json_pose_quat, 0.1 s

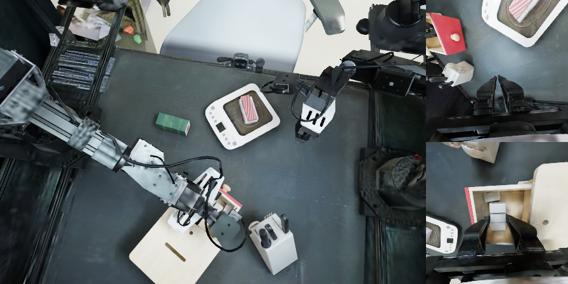R 135 -25 67, 2 28 -96, 86 -50 -12, 36. L -49 172 130, 36 -14 -92, -85 35 -39, 0. Camera 178 -6 745, -29 -4 -96, -16 99 0
{"right": {"position": [0.135, -0.025, 0.067], "rotation": [0.117, -0.862, -0.487, -0.079], "gripper": 0.036}, "left": {"position": [-0.049, 0.172, 0.130], "rotation": [0.114, -0.548, 0.813, -0.163], "gripper": 0.000}}

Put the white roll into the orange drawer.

{"right": {"position": [0.136, -0.023, 0.069], "rotation": [0.120, -0.861, -0.487, -0.082], "gripper": 0.025}, "left": {"rotation": [0.113, -0.547, 0.813, -0.164]}}
